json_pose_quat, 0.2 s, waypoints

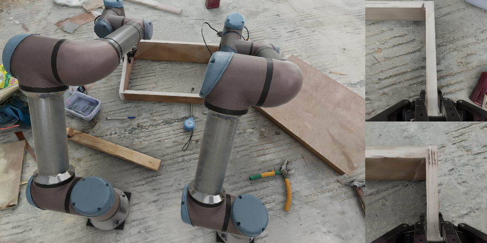R 743 -165 88, 21 1 -98, 5 -100 0, 25. L 715 331 89, -3 0 -100, -6 100 0, 24. Camera -141 -34 920, 53 4 -85, 11 -99 3
{"right": {"position": [0.743, -0.165, 0.088], "rotation": [0.001, -0.994, -0.026, -0.106], "gripper": 0.025}, "left": {"position": [0.715, 0.331, 0.089], "rotation": [0.013, 0.028, -1.000, 0.001], "gripper": 0.024}}

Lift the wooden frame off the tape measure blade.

{"right": {"position": [0.743, -0.165, 0.087], "gripper": 0.000}, "left": {"position": [0.715, 0.331, 0.088], "rotation": [0.013, 0.028, -1.000, 0.000], "gripper": 0.000}}
